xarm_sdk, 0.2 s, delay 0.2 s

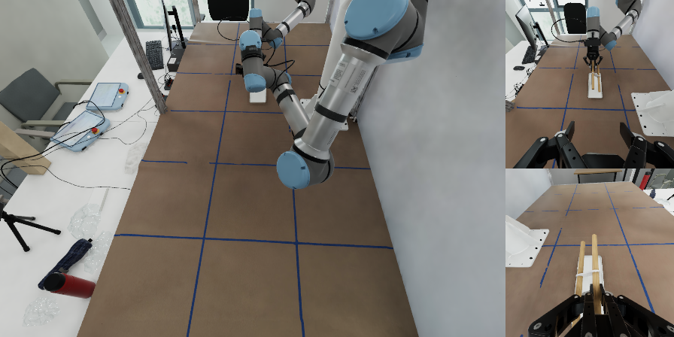R 414 -238 140, -2 58 -82, 100 -2 -3, 16. L 413 119 338, -1 -58 -82, -100 1 0, 87. Camera 361 1117 1010, 4 -57 -82, -100 -4 -2
right.set_servo_cartesian([413.9, -238.3, 140.1, -177.6, -35.1, 87.8])
right.set_gripper_position(156)
left.set_servo_cartesian([413.0, 119.0, 338.3, 179.8, -35.1, -90.6])
left.set_gripper_position(846)

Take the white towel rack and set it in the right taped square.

right.set_servo_cartesian([413.6, -239.1, 135.1, -177.6, -35.1, 87.7])
right.set_gripper_position(0)
left.set_servo_cartesian([413.2, 119.0, 338.0, 179.8, -35.0, -90.6])
left.set_gripper_position(850)
